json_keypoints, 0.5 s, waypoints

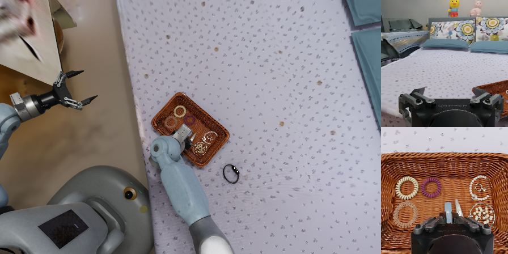R 529 -37 19, 34 1 -94, 3 -100 1, 11. L 419 325 248, 92 -27 -29, -29 -96 0, 104. Camera 453 -126 1166, 10 9 -99, 68 -73 0
{"right": {"points": [488.4, -37.4, 132.2, 528.2, -21.2, 19.1, 529.2, -52.3, 19.2]}, "left": {"points": [308.9, 357.6, 282.7, 401.1, 265.5, 247.6, 436.7, 383.9, 248.2]}}

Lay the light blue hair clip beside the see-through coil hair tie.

{"right": {"points": [489.2, -36.6, 172.1, 529.4, -24.6, 59.2, 530.2, -46.7, 59.3]}}
